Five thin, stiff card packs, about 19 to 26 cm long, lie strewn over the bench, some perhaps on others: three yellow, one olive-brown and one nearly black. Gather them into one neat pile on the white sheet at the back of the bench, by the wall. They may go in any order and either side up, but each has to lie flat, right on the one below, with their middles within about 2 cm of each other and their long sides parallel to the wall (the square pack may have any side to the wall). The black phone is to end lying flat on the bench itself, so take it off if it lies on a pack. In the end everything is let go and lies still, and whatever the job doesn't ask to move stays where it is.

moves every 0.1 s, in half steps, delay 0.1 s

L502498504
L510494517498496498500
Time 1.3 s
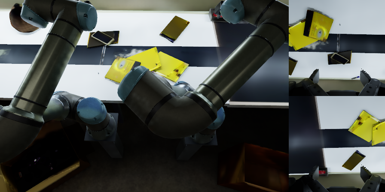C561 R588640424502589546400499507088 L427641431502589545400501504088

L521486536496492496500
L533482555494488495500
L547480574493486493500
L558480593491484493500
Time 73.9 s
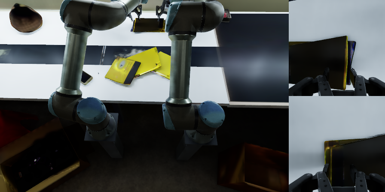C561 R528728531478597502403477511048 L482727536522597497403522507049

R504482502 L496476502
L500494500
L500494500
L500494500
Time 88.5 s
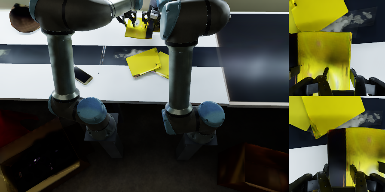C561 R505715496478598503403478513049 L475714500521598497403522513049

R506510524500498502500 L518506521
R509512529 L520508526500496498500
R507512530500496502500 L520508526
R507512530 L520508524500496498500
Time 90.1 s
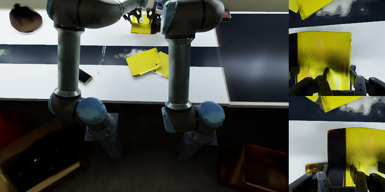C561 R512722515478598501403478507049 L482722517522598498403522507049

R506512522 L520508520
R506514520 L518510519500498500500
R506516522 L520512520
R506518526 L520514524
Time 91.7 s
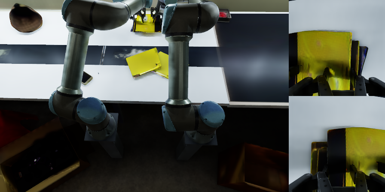C561 R519733531478598501403478505049 L489733533522598499403522504049

R499516506 L512510505
R496512504 L510508501
R496510502 L510506501
R496508502 L510502501
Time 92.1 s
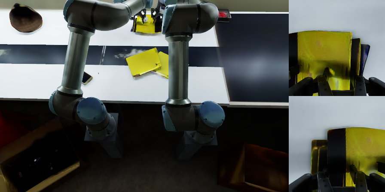C561 R519736532478598501403478505049 L490735534522598499403522504049

R496506500 L510502501
R500506498 L504500502
R504504498 L500498500
R508504497 L496496500
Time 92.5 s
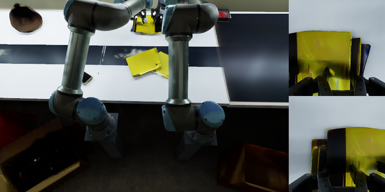C561 R520736533478597501403478505049 L490736534522598499403522504049

R510500499 L492496501
R512490499 L490488501
R512482499 L490480501
R512464501 L490462501
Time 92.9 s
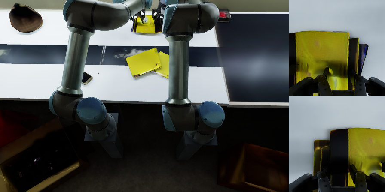C561 R521736532477597501403477505048 L488735534522597498403522504049

R512452501 L490448501
R512438501 L490434503
R512434501 L490430501
R508456501 L494452503
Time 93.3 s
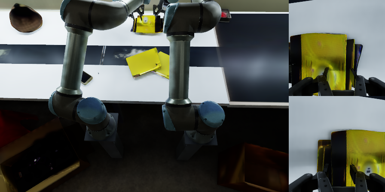C561 R523726532477597500403477505048 L486726534522597498403522504049

R504478502 L498476500
R502496500 L502494502
L502496500
L502494502
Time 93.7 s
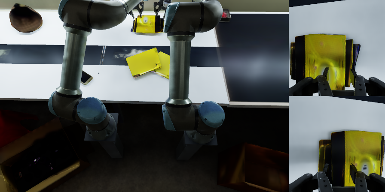C561 R524724532477597501403477505048 L486723534522597498403522504049

L502496500
L500496500
hold
hold
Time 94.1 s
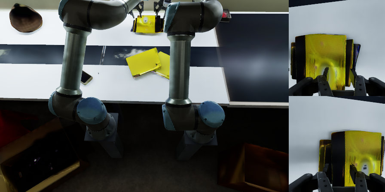C561 R524724532477597501403477505048 L486723534522597499403522504049

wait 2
L502500498
L505500488
L510500471500496500500
L514500453500492502500
L515502437500490502500
L513504421500488502500
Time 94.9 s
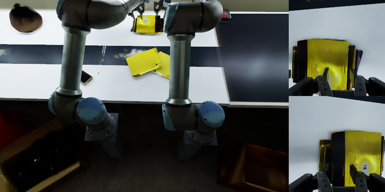C561 R524724532477597501403477505048 L488723528522598499402522501049

L512504405500486500500
L509506391500484500500
L506510379500484500500
L499514370500484502500
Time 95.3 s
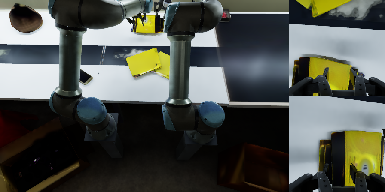C561 R524724532477597501403477505048 L489724510522598501403522493049

L492516360500484502500
L483516355500484500500
L477520351500484500500
L473522356500484500500
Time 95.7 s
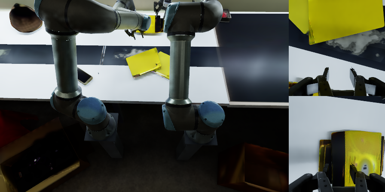C561 R524724532477597501403477505048 L487727484521598503404521483049

L468524360500484500500
L465524369502484498500
L464522381502486498500
L467520396500488500500
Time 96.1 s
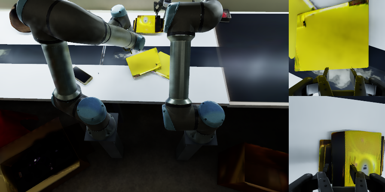C561 R524724532477597501403477505048 L480732455521597507407522472049

L470518414500492500500
L476514436500494500500
L485508461
L493504485
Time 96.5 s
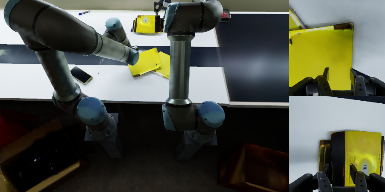C561 R524724532477597501403477505048 L476734443521597507408523468049

hold
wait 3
R500500496
R498500480500496500500
R494502458
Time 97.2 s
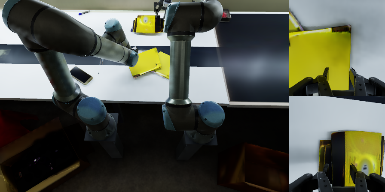C561 R524724532477597501403477505048 L476734442521597507408522468049

R492502432500492500500
R490504411500492500500
R486506389500488500500
R487510371500488500500
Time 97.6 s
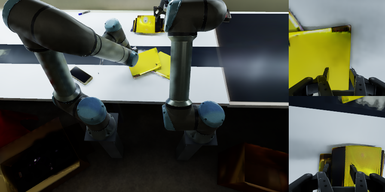C561 R523724518477597499403477501048 L476735442521597507408522468049

R485514355502488500500
R487516345502488500500
R488520338500488500500
R490522336500488500500
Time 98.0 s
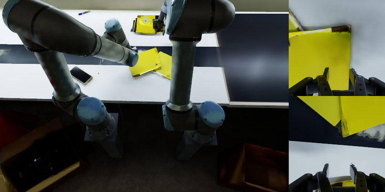C561 R521727491477597498403477493048 L476735442521597507408522468048

R490524342500488500500
R491522354500490500500
R493520376500492500500
R496518406500494500500
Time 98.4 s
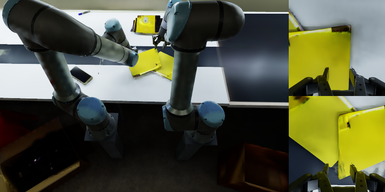C561 R519731463477597497404477487048 L476735442521597507408522468048

R497512442
R498506474
R497500492
hold
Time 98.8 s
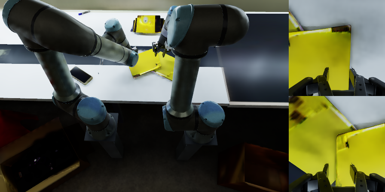C561 R519733453477597496404477485048 L476735442521597507408522468048

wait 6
R492502499 L496500498
R486504495 L492502499
R482504496 L490502497
R488504495 L494500499
R494510497 L498506498
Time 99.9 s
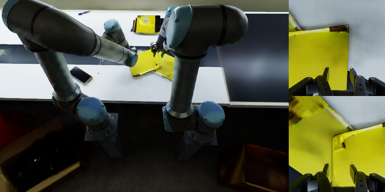C561 R516733452478597496404477484048 L474735441521598507408522468048

R498514500 L500510502
R498516500 L500514500
R498510500 L500508500
R500510498 L500508500
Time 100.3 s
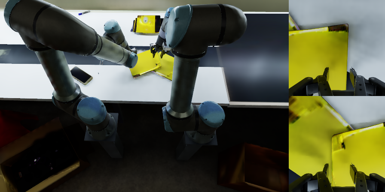C561 R516735452478597496404477484048 L474737441521597507408522468048

R500512498 L502508500
R500514498 L502510500
R500512500 L502510500
R500508500 L500506500
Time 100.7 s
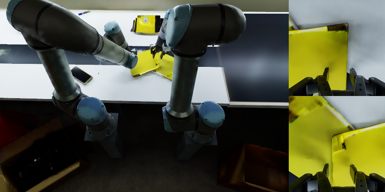C561 R516737452478597496404477484048 L474738442521597507408522468048

R498508500 L502506500
R498508498 L502504500
R498508498 L502506500
R498506498 L502504500
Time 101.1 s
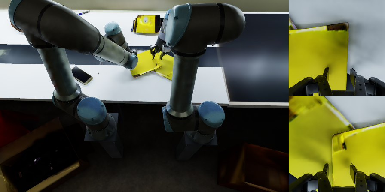C561 R516738452478597496404477484048 L474740442521597507408522468048

R496506498 L504504502
R494504499 L506502501
R494504499 L506500501
R496502498 L506498501
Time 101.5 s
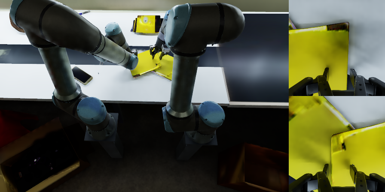C561 R515738452478597496404477484048 L475740442521597507408522468048

R496502498 L506498503
R496502498 L506498503
R496502498 L506500503
R496502498 L506500501
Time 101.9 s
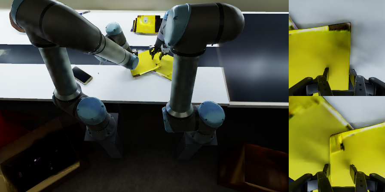C561 R514739452478597496404477484048 L476740442521597507408522468048

R494502499 L506500503
R494502499 L506498503
R496502498 L504498504
R496502498 L506498501
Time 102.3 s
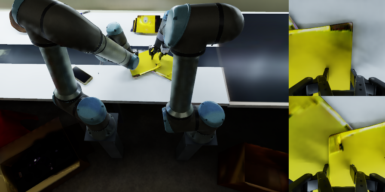C561 R513739451478597496404477485048 L476740442521598507408522468049

R496502498 L506498501
R496502498 L506498501
R496502498 L506498501
R496502498 L504498502
R496502498 L504496502
R496502498 L504496502
R496502498 L504496502
R496502498 L506496501
R496498498 L506494501
R496496498 L506490503
R496488500 L506482505
R496484504 L507476509
R497476516500502500500 L508470523
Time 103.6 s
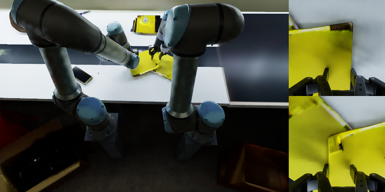C561 R513738452478597496404478485049 L476739442520598507408521468049

R498474526 L509466533502504498500
R499466540500504500500 L510458549502506498500
R500464546500506502500 L511454557500508498500
R503460552500508502500 L512448567500508498500
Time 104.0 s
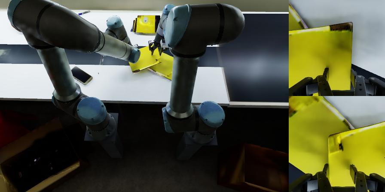C561 R514732457479598497403478486049 L477734448520598507407521470049

R503460554500508502500 L512448571500510498500
R503458556498508502500 L512446571502510498500
R503458556498510502500 L512448573502510498500
R503458554498512502500 L512448571502510498500
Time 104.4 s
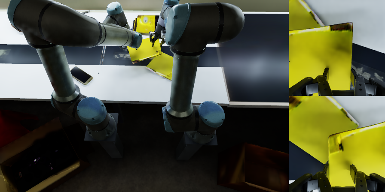C561 R516723469478598498403478493049 L478724462521598505406522475049

R503458554500512502500 L512448571500512498500
R503458554500510502500 L512446571500512498500
R501458554500510502500 L512448571500512498500
R500466544498510502500 L511458559500510498500
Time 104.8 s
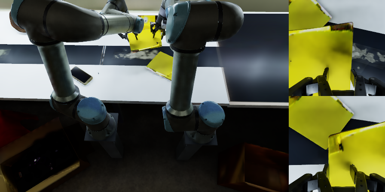C561 R517716478478598500402478499049 L479716474521598504404522481049

R499474532498508502500 L510466545500510498500
R497488516 L508480521
R495496506 L507490509
R494502501 L506498499
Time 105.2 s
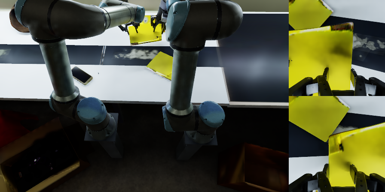C561 R517712483478598500403478503049 L479711481522598503403522486049

R494500501 L506498499
R496500500 L506496499
R496500500 L506496499
R494502499 L506496499
R494502499 L506498499
R494502505 L507498507
R495500510500502500500 L507498515
R496502520500504500500 L508498525500504498500
R498504522500506502500 L511498529500506498500
R498504524 L509500533500508498500
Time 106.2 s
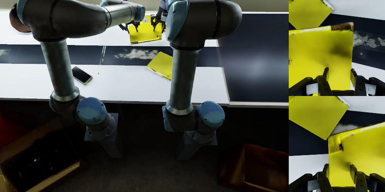C561 R518712486478598501402478505049 L480711484522598503403522487049

R498504524500506502500 L511500533502508498500
R496504526 L509500533500508498500
R498504520500506500500 L510498525
R496504520 L508500525500504500500
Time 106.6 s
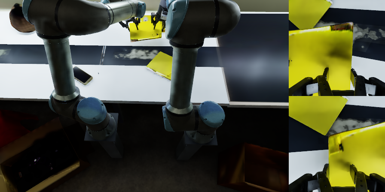C561 R518712490478598502403478508049 L480712490522598502403522491049

R498506520500506502500 L508502525500506500500
R496508524 L509504533500506500500
R498508524500506502500 L509502533500506498500
R498506526 L511502531500506498500
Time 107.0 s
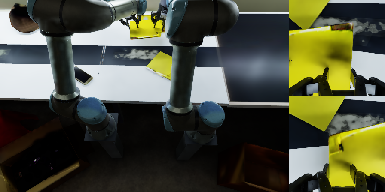C561 R519713495478598503403478511049 L481713496521598501402521494049

R498506520500504502500 L510502525500506498500
R498506520498504502500 L510504525500506498500
R496508522498506502500 L508504527
R496510526 L509504531500506498500
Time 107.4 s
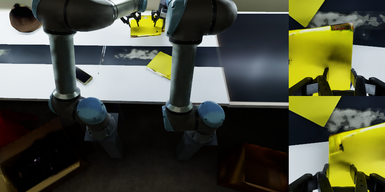C561 R519714498478598503403478514049 L481713501522598500402522497049

R498510524500504502500 L511506529500506498500
R498510524500504502500 L511506529500506498500
R498508520500506502500 L510506523
R496510522 L508506525500506498500
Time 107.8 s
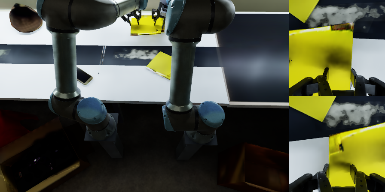C561 R520716502478598504404478517049 L482715506522598500402522499049

R498510522500504500500 L510506527500506498500
R498512526 L511508531500506498500
R498512524500504500500 L511508529500504500500
R496512524500504502500 L509510529500506500500
